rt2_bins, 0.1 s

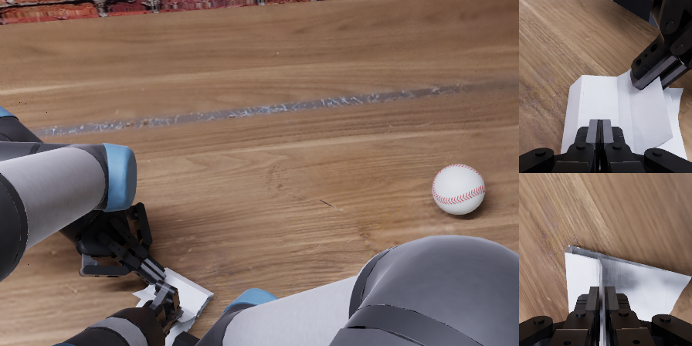R 396 88 44, 55 -33 -76, -59 49 -64, 4. L 468 108 37, -54 -65 -54, -77 64 0, 1. Camera 9 32 888, 57 -9 -81, -16 -99 0

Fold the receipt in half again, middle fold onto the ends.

0 128 128 127 128 128 128 255 127 128 127 128 128 128 255
